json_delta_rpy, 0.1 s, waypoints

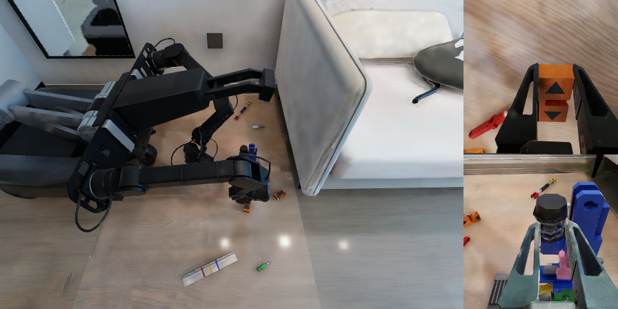R 314 -79 207, 0 100 -1, 100 0 0, 21. L 89 -89 62, -4 -3 -100, -85 -53 5, 26. Camera 287 -663 980, -2 61 -79, 100 5 1

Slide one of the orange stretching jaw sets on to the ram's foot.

{"right": {"position": {"x": 0.5, "y": -0.6, "z": -0.2}, "rotation": {"roll": 0.2, "pitch": 0.1, "yaw": -0.4}, "grip": 0.19}, "left": {"position": {"x": 29.6, "y": 24.5, "z": 12.0}, "rotation": {"roll": -1.1, "pitch": 1.6, "yaw": 22.4}, "grip": 0.00}}
